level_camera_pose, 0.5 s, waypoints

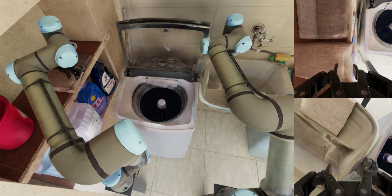R 383 797 760, 3 100 5, -94 5 -34, 71. L -469 584 551, -24 97 5, 94 25 -21, 41. Camera 1047, -11 83 55, 99 13 0
R596699440503600505406505466071 L383646388476597505594525479041

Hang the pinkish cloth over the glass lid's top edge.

R610733404527590465405531506070 L383646388476597505594525479042
